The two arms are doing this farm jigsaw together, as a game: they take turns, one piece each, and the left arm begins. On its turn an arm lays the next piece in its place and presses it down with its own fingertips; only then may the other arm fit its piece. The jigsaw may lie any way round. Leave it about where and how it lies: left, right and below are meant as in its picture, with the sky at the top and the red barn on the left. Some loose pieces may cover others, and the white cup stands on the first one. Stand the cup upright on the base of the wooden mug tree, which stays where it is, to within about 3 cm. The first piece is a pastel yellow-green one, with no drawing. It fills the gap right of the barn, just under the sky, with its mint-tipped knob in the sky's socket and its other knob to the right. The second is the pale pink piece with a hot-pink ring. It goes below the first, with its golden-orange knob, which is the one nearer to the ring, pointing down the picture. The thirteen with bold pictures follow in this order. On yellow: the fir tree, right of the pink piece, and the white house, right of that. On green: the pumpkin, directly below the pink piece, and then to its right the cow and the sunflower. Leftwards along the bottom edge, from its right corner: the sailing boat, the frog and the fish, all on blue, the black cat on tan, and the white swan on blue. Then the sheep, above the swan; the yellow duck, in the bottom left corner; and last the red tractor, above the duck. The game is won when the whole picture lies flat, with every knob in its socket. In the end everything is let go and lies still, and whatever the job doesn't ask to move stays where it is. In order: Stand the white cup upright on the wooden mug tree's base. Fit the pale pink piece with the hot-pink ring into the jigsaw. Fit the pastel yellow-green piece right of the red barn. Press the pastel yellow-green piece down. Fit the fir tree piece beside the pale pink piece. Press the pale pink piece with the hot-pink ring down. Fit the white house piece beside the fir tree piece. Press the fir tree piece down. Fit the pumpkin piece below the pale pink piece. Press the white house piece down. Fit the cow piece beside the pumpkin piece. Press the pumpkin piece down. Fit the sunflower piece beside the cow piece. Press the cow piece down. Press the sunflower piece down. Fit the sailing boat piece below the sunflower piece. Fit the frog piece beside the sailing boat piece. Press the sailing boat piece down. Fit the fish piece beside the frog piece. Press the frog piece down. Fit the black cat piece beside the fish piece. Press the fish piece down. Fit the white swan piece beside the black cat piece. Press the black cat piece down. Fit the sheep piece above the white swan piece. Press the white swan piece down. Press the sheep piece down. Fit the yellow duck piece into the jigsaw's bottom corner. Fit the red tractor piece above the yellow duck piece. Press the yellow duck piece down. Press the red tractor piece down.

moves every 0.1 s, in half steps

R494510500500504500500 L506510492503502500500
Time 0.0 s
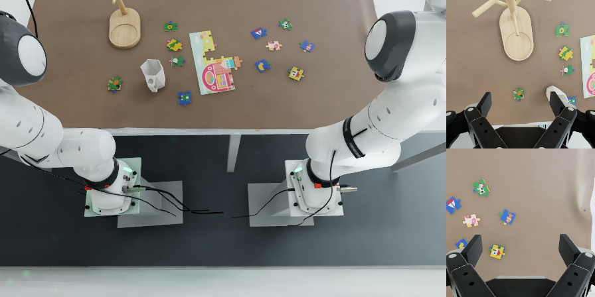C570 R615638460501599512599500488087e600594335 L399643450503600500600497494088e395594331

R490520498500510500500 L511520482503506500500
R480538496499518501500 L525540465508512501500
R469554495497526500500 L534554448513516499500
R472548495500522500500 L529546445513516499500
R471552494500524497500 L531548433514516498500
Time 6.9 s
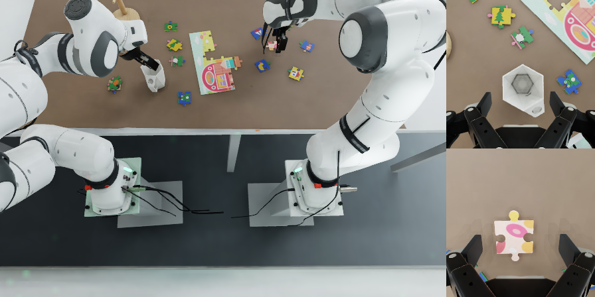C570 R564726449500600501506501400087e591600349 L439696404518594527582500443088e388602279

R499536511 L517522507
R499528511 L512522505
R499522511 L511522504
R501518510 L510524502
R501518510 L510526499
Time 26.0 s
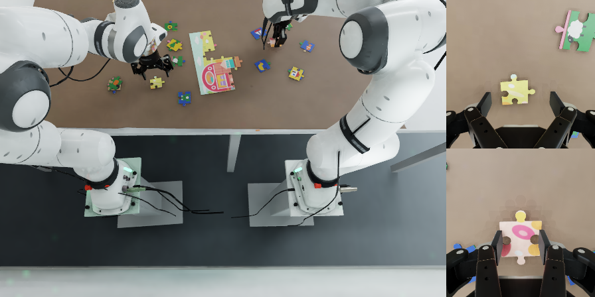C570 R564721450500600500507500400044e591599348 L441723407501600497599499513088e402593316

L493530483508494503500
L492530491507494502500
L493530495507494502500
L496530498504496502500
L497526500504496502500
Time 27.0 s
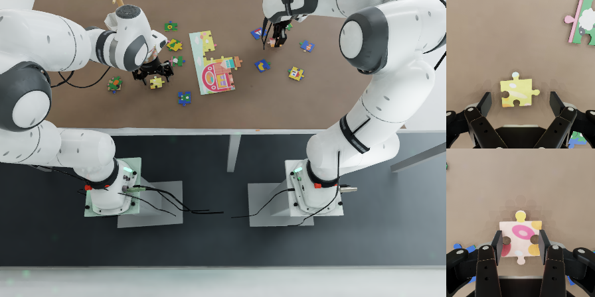C570 R564721450500600500507500400044e591599348 L440728404501600498599500513088e402593317

L498524504
L497524503
L497524503
L496524501504496502500
L496522501504496502500
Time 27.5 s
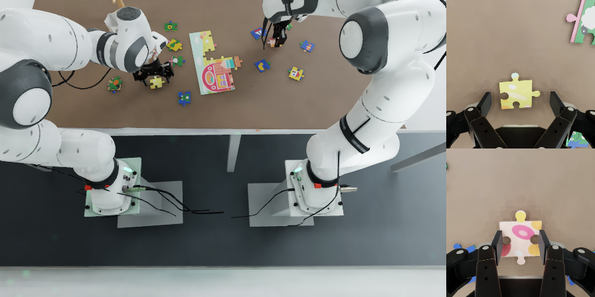C570 R564721450500600500507500400044e591599348 L440729404501600498599499513088e402593318

L496520501504496502500
L497518503
L497516503
L497516503
L497516503
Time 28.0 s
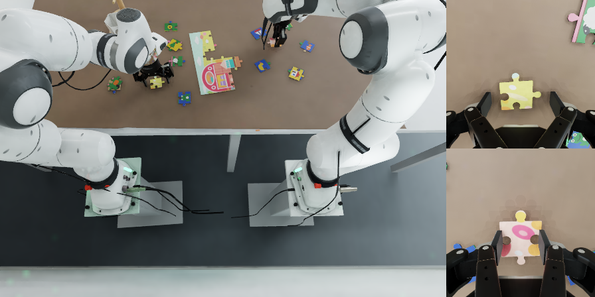C570 R564721450500600500507500400044e591599348 L440730404501600499599499514088e402593318

L497514503
L497510503
L496510501
L496510501
L496510501
L496510501
L496510501
L496510501
L496510501
L496510501
L496510501
L497498503
L498484504
L498484504
L498486504
L498486504
L498486504
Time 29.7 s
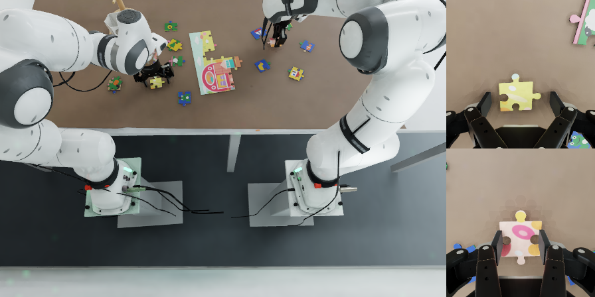C570 R564721450500600500507500400044e591599348 L440730404501600500599499515088e403593318

L498486504500502503480
L498486504500502503480
L497486503500502503481
L495490494
L495494491
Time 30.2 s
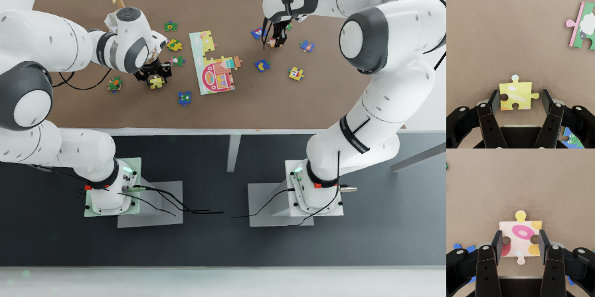C570 R564721450500600500507500400044e591599348 L440729405501600500599499515068e403593317

L495494494
L496492496
L496492496
L496492496
L496492496
L496492498
L496492498501502501482
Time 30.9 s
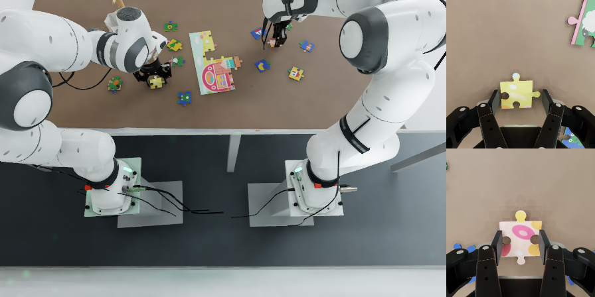C570 R564721450500600500507500400044e591599348 L440729404500600499599500515068e403593317

L497492500501502501482
L497494500501502501482
L499500499500500500493
L499502499500500500493
L499504499500500500493
L499504499
L499504499
L499504499
L499504499
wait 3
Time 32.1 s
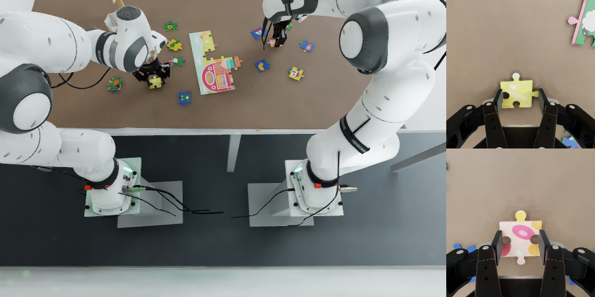C570 R564721450500600500507500400044e591599348 L439728404499600499599501515057e403593315

hold
L501496501
L501492501
L501482501
L501472501
L507460505500496500490
L511450506499490499490
L527452516496478498490
L541460522495466497490
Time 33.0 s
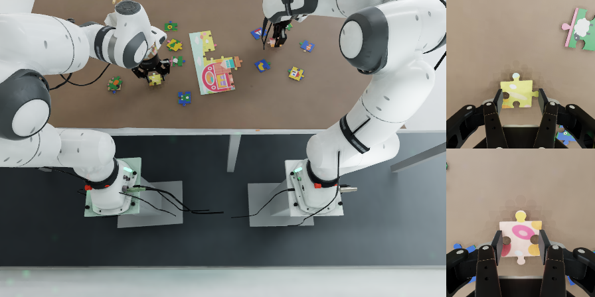C570 R564721450500600500507500400044e591599348 L440723406499600500598501519057e403593313

L556470530492456497490
L567480537489448496490
L575492543486444493490
L579502550483444493490
L579510553482442492490
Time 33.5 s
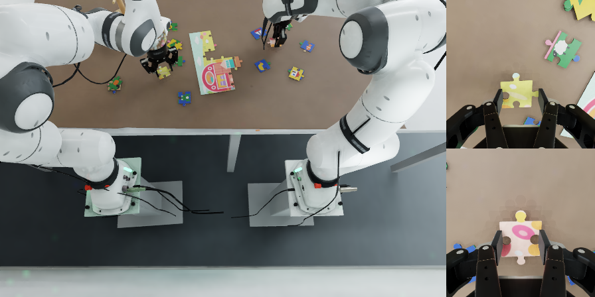C570 R564721450500600500507500400044e591599348 L450717410501600498588500547057e404593318

L579512556482442492490
L579512556484442490490
L579510556485444492490
L577510554485444492490
L577508554485442492490
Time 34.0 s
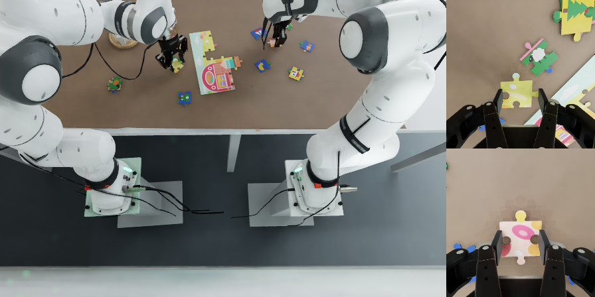C570 R564721450500600500507500400044e591599348 L462718419508600495567499575057e405595332

L577508554486442491490
L579508553486442491490
L580510552488444489490
L583510552488444489490
L585512553489444488490
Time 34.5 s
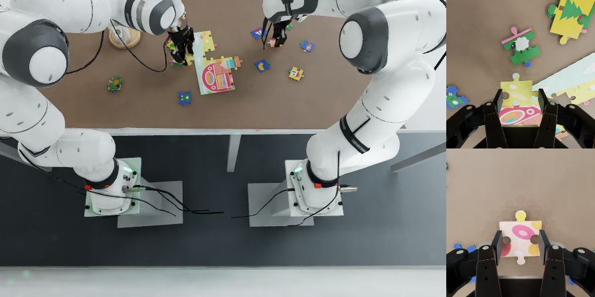C570 R564721450500600500507500400044e591599348 L474717426514599494537501593057e405598342

L584514556491442487490
L583516558494444487490
L576516556494448487490
L559516546495460491490
L551514540495464491490
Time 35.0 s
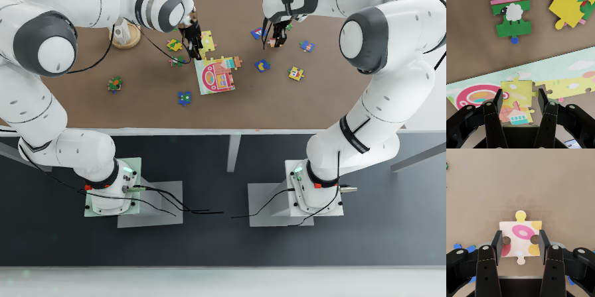C570 R564721450500600500507500400044e591599348 L485717432522598497509501600057e407601349

L544514538496468493490
L543512537496470493490
L535514531498478494490
L532514528498480494490
L531516529498482494490
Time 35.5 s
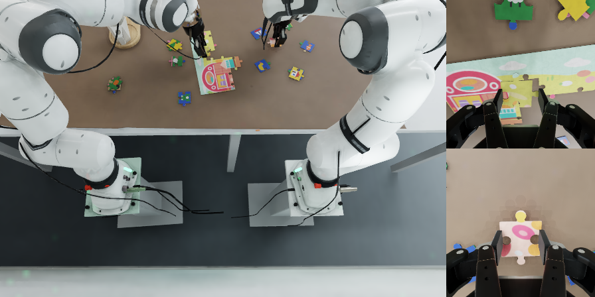C570 R564721450500600500507500400044e591599348 L489717435524597500496501600057e408602351

L531516529498480494490
L529516527496482496490
L528518526496484496490
L528520526497484497490
L524518524499486496490
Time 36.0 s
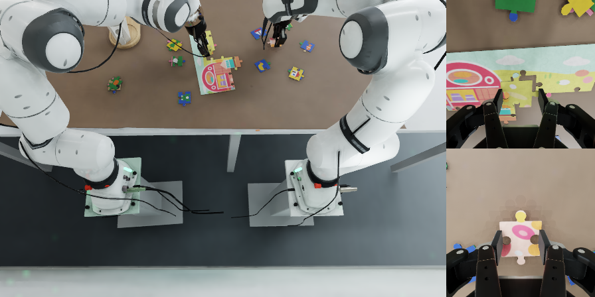C570 R564721450500600500507500400044e591599348 L492718437525597501489502599057e409603352

L521518521499490496490
L519516518497492497490
L516514518497494497490
L516514518497494497490
L516514518497494497490
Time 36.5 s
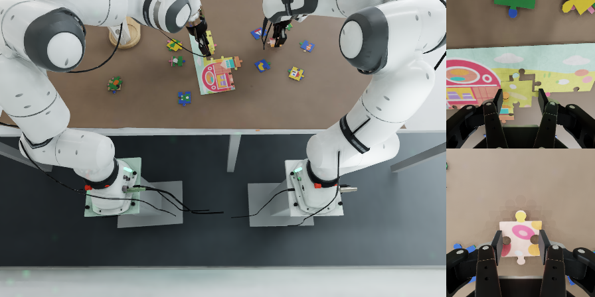C570 R564721450500600500507500400044e591599348 L492718438526597502487502599057e409603354

L513514515497494497490
L511512512
L507506507
hold
L499494499
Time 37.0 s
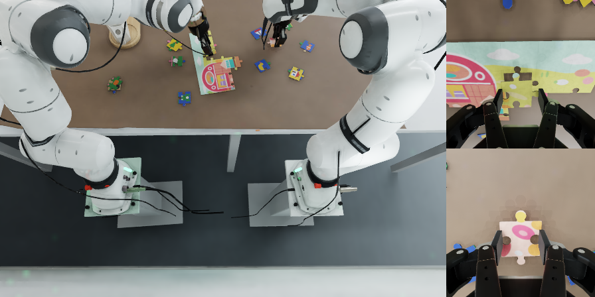C570 R564721450500600500507500400044e591599348 L494721440527596501485503599057e410605357

L497494497
L496494496
L496496496
L496496496
L496496496
L496496496
L495496494
L493496495
L495498497500500506490
L495502494501500510490
L496506496497500518490
L498510494497500524490
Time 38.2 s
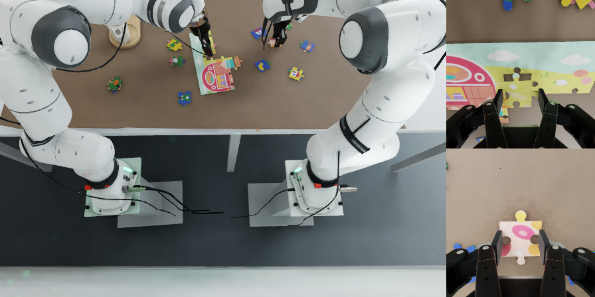C570 R564721450500600500507500400044e591599348 L494721440522598503484501599057e411605356

L500512497495500528490
L505516503494500529490
L510520505493500525490
L512526511493500522490
L513532512493502517490
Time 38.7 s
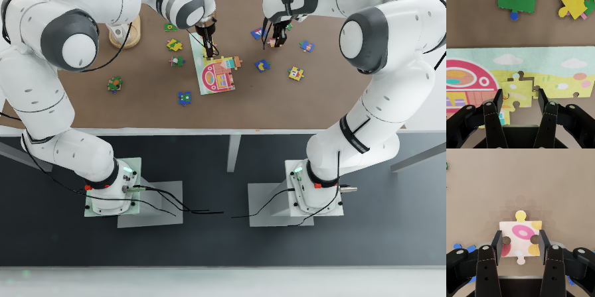C570 R564721450500600500507500400044e591599348 L493721438505600503484498599057e415607357

L511536512493502514490
L509532510494500508490
L508526509494500505490
L508522509494500502490
L507518507494500502490
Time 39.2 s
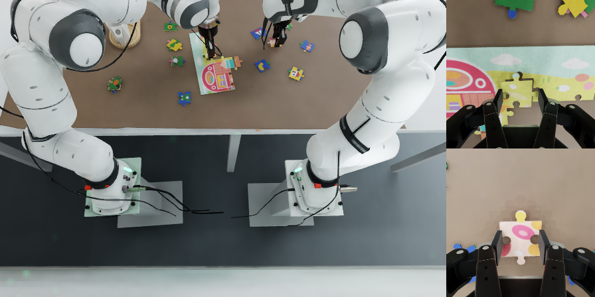C570 R564721450500600500507500400044e591599348 L494723439501600502484498599057e417609359

L507518507494500502490
L507518505494502502490
L508518506
L507518505
L505516503
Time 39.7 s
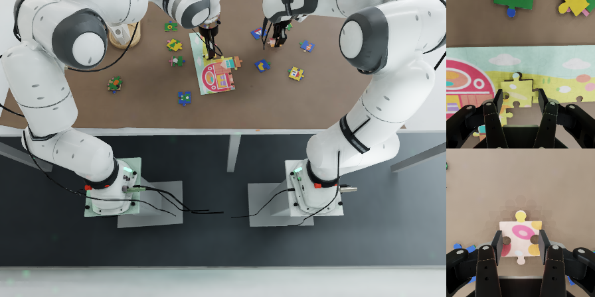C570 R564721450500600500507500400044e591599348 L494724439500600501484499599057e418610360

L504514504
L503510503
L503508503
L503508503
L504508502
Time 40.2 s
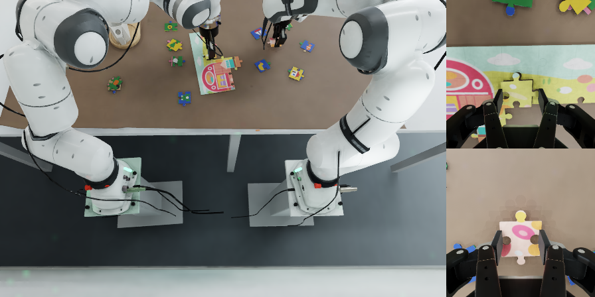C570 R564721450500600500507500400044e591599348 L494725439500600500484500599057e418610361

L504508502e511504501
L501508501e511504498
L503506500
L506502498
L506500498
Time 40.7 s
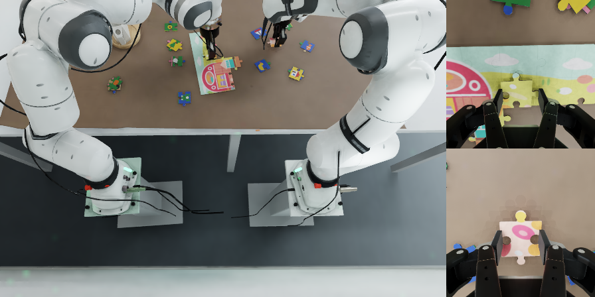C570 R564721450500600500507500400044e591599348 L494727440498600501484499599057e420611361

hold
hold
hold
hold
L501502499
